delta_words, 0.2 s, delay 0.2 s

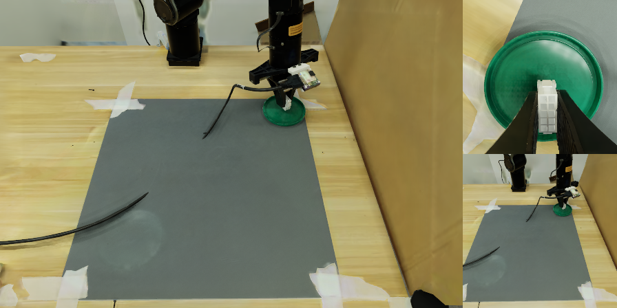R 111 424 461, 11 98 -19, -87 0 -49, 10. Camera 458, 1 80 60, 100 -1 0

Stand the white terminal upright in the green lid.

R right 3 up 2 near 4 tipnear 1 close 10
